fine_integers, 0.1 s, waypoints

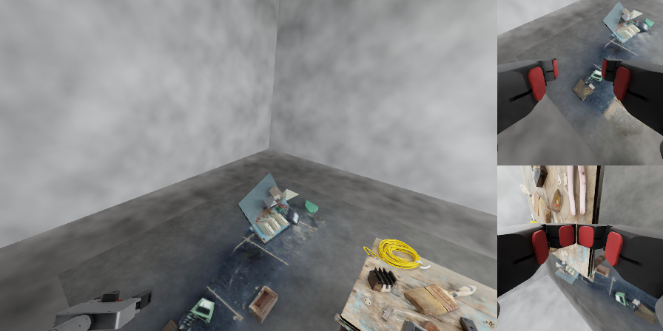R 506 -502 52, 51 -48 -71, -52 48 -70, 2. L 702 437 -8, 74 4 -67, 2 -100 -3, 106. Base. Camera 121 1 824, 92 -2 -40, 0 -100 3
50613,-50186,5186,-10583,24385,-10054,157,70218,43726,-818,-28386,-133,-12523,10600,0,0,0

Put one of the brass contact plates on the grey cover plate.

50508,-50351,5364,-10581,24398,-10039,0,70189,43722,-769,-28384,-124,-12535,10600,-5,3,-13
